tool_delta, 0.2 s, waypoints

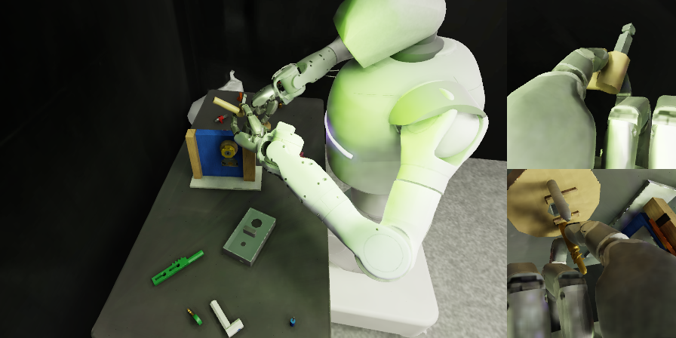R 13 739 984, -18 94 -28, 89 3 -44, 6, tips -45 -84 193, -43 -96 192, -29 -73 101, -9 -76 96, 11 -84 87. L -38 499 735, -18 -44 88, -41 85 34, 19, tips -43 83 193, -44 111 194, -23 80 98, -2 81 92, 15 86 84. Camera 826, 0 72 70, 100 0 0

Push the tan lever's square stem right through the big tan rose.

R489500483501499501494t500500500i500500500 L500500501500500500481t500500500i500500500m500500500
